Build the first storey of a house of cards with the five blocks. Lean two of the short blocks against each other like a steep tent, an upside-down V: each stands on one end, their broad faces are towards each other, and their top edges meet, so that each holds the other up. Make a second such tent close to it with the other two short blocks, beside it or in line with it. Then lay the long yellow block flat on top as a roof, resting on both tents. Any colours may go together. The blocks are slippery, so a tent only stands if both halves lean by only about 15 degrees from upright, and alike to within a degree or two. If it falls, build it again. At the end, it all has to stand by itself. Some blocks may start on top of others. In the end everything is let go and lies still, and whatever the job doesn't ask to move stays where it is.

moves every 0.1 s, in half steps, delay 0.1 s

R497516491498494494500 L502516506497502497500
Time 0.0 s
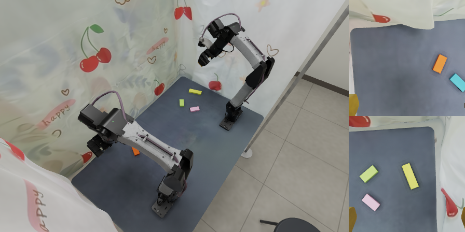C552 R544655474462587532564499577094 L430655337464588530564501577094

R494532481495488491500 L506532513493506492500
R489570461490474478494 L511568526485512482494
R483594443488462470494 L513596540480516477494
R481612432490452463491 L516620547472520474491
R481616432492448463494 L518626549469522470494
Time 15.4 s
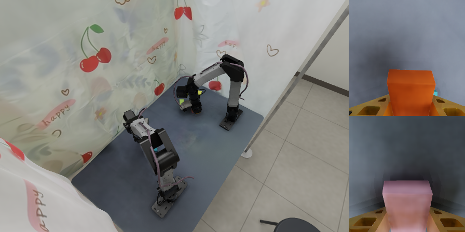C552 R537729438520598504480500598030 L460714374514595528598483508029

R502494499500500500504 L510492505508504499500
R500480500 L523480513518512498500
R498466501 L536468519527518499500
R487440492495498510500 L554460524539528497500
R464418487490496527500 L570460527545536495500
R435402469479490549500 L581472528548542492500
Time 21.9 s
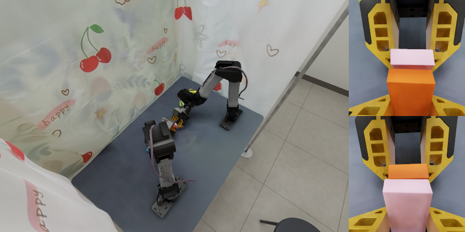C552 R500723402444548432424502565030 L495722398554549568578501437029

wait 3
R503498503 L497496499
R504494505 L494494496
R506492506 L494490494
R509488508 L494488494
R504486507 L492488496
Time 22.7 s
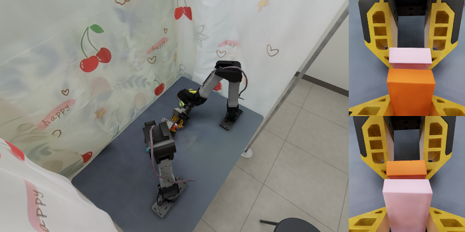C552 R501723402445549432424503565030 L496722397555550567577499437029

R503484508 L492488501
R502484506 L492488501
R502484506 L492488501
R500484506 L492488501
R502484506 L492488503
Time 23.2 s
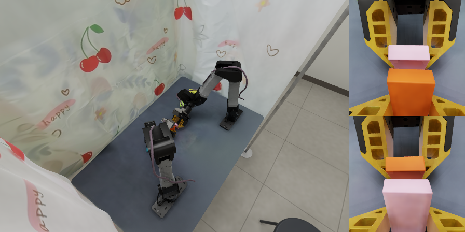C552 R501723402445549432424504565030 L496722396555550566577499437029

R499484504 L494488502
R500488500 L499490503
R502494499 L501492502
L503496501
hold
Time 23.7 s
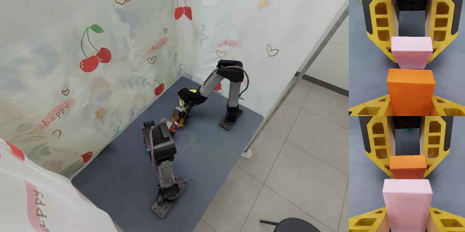C552 R501721403444548432423502564030 L495721396554550568578501437029

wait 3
R499504498 L503498503
R496508495 L506500504
R496510495501500497500 L506502504
R496514493 L508504504
R496516493 L508508504
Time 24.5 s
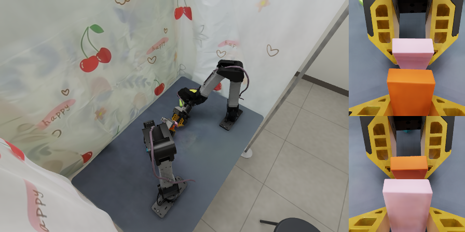C552 R501721403444548432423501564030 L494721397554549568578502437029

R496518493 L508510504
R496518495 L507512502
R496518495 L506514500493500498500
R498520494500500494500 L506514500493500498500
R498520494500500494500 L506514500493500498500
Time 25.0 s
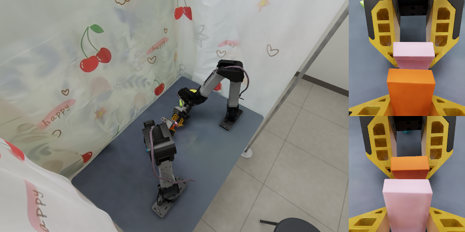C552 R500721403444547432423500564030 L494720397554548569578503437029

R498518494 L506514500493500498500
R496512495 L504512501493500498500
R495506497 L500512500
R496502499 L497508503
L496502506
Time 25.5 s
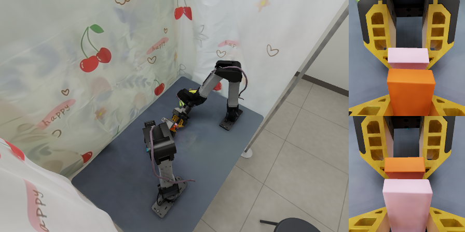C552 R500723402445549432423502564030 L496722397555550567577500436029

L496498508
L496496506
L497498503
hold
hold
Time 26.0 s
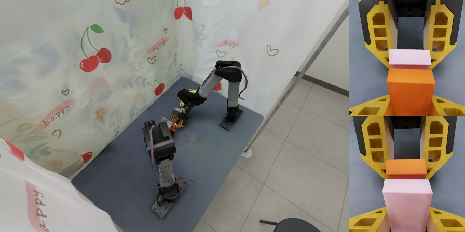C552 R500723402445549432423502564030 L495722397555550567577500437029

L501500502
R499500498
hold
hold
hold
hold
R500502500
R500504500 L501500502
R499502498
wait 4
R500500500500500500525 L500500500500500500527
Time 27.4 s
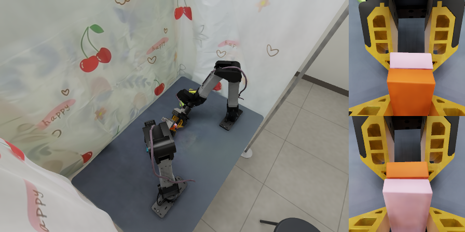C552 R500723402445549432423503564030 L495722398555550567578500437029

R500500500500500500525 L500500500500500500527
R500500500500500500514 L500500500500500500515
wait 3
R503500503 L497500499
R504498505 L496498495
R511490513 L489492487
R518484521 L485484480
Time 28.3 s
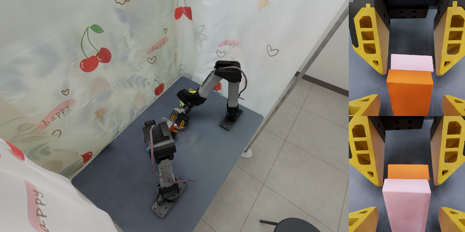C552 R500724402445549432423503564053 L495722397555550567578500437054

R525470536506500504500 L472472467502500506500
R527456550511500509500 L461454460506502511500
R525456568531496511500 L455452454504506530500
R517462581550492511500 L450458451500510549500
R503466596572486514505 L440464459494518570500
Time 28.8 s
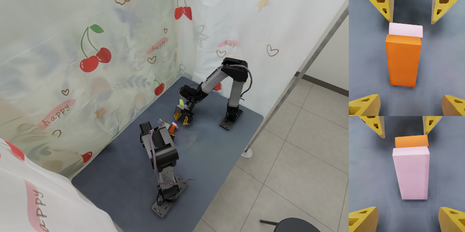C552 R507721409450558436425508566053 L491721388552560561578495438054

R497474609588480510505 L428474463490522584500
R497482615594472504500 L425482464484530590506
R500488620596468497500 L423490459478536590506
R503490621594462490500 L425490458472542587506
R509496620590458480500 L428490457469548584500
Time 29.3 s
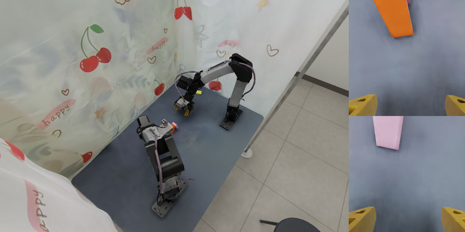C552 R509717426461585464416483552058 L481718378529587540565513425060

R512502618585454469506 L430488456465552579500
R516504617580452462506 L430490454460554575500
R516500611573448461505 L432492453455554568500
R517498606568448458500 L435498452453552560500
R516496585554456465500 L447496461461544547500
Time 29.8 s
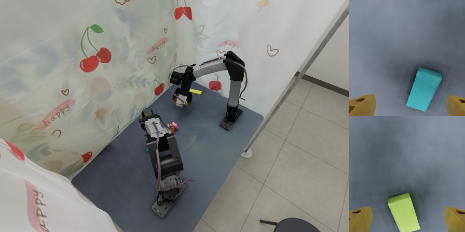C552 R510716446486599500403486519065 L472716370496599511531512406062

R514496567541464471500 L456494470468534538500
R514496542527476480500 L470494480481522525500
R511496526517484488500 L480496486488514515500
R509498514509488490500 L488498489492508509500
R507498508506492494500 L492498490493506504500
